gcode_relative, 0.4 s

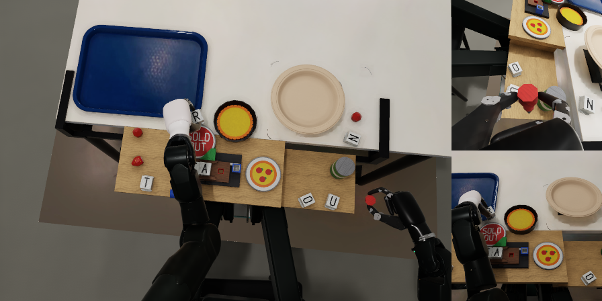R 371 -328 119, 18 71 -68, 96 2 27, 25, tips 0 102 182, 1 142 180, -8 100 123, -30 101 120, -51 110 120. L 576 180 86, 29 -42 -86, 89 46 7, 36, tips 12 103 185, 12 155 185, 14 106 127, 37 110 123, 59 116 121. Camera 226 54 1233, 22 2 -98, 9 -100 0

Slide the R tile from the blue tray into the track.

T1 G91 G1 X0.0 Y0.0 Z0.0 A0.0 B0.0 C0.0 S9.4
T2 G91 G1 X-47.3 Y-33.5 Z6.2 A0.3 B0.1 C-7.9 S21.0
